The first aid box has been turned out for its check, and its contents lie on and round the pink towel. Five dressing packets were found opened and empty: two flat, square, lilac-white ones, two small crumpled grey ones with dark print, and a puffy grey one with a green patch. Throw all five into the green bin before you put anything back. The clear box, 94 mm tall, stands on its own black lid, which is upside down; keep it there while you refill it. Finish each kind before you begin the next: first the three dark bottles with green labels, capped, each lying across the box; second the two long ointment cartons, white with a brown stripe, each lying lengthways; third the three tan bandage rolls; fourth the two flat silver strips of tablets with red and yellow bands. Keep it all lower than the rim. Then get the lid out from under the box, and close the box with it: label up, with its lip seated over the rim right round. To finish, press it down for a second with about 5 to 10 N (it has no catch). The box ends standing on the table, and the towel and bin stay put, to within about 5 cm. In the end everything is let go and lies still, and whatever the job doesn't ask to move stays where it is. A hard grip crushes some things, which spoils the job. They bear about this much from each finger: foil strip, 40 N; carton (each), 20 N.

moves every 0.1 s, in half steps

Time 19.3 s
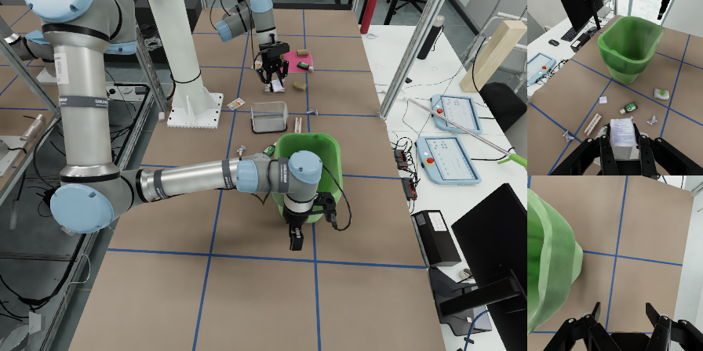C556 R522706328495599486506487401088 L517687481520591463410502457043

L502494497
L501496498
hold
hold
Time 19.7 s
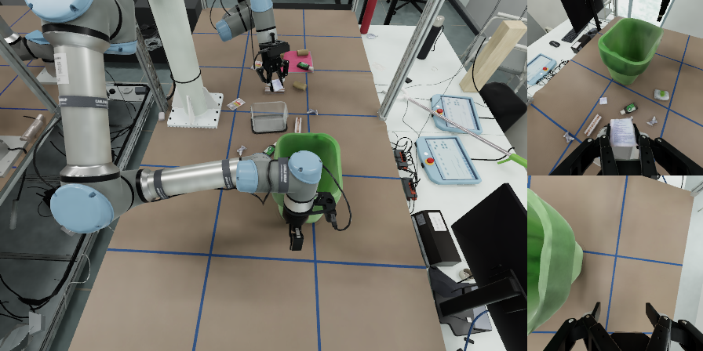C556 R522706328495599486506487401088 L517686481520591463410502457043

L502500494
L509500474497500500490
L519500444494500498490
L529498407491500496490
L541496371485502494490
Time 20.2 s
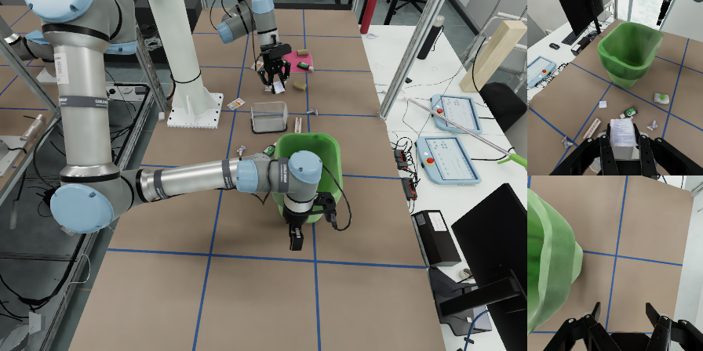C556 R522706328495599486506487401088 L519686475521590461410502457043

L549490340480502490490
L554486316477502488490
L557478301474502488490
L555472294472500487490
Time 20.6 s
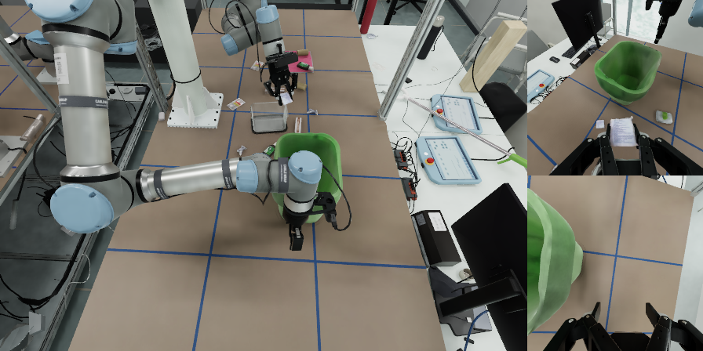C556 R522706328495599486506487401088 L526684454525584452410502457043

L552462295469500487490
L547456301469500487490
L541448316469500487490
L533444333469500487490
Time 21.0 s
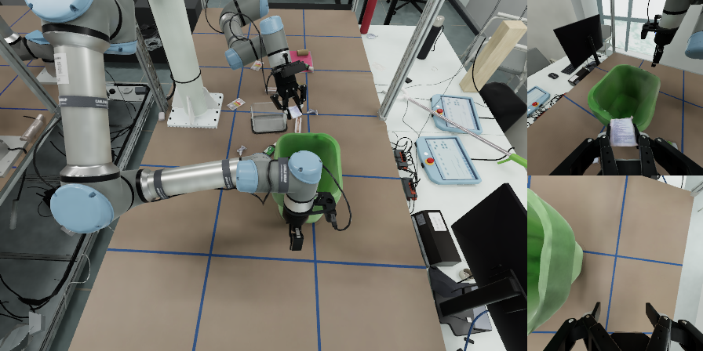C556 R522706328495599486506487401088 L533679430529576442410502457043

L527442356471500489490
L520442375474500491490
L514448401479500492490
L508456422482500494490
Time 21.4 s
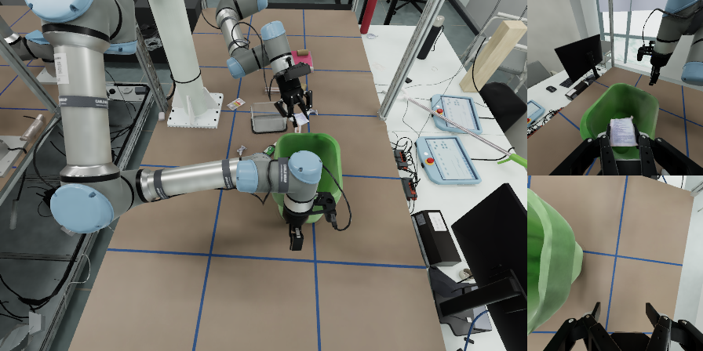C556 R522706328495599486506487401088 L536672414532568434410501457043

L503466445486500495490
L501478466491500498490
L497488480
L497496490
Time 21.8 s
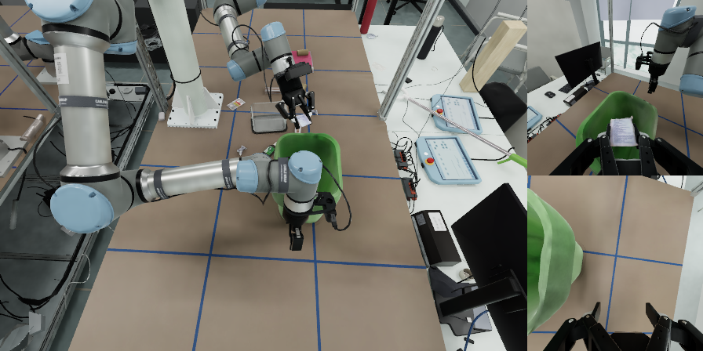C556 R522706328495599486506487401088 L537669409533565431410500456043

L496500495
L497502498
L497502498
L496502499
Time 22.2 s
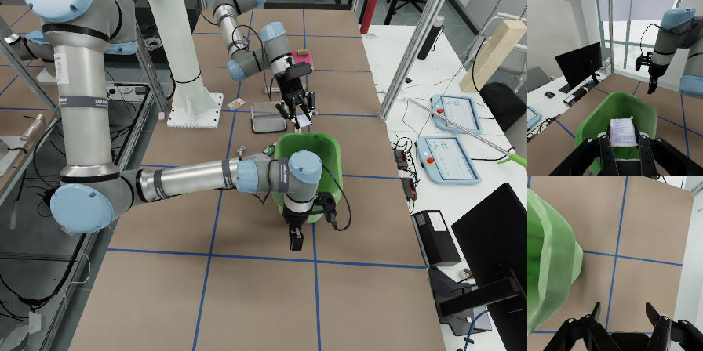C556 R522706328495599486506487401088 L537669409533564431410500456043

L496502499
L496502499
hold
hold
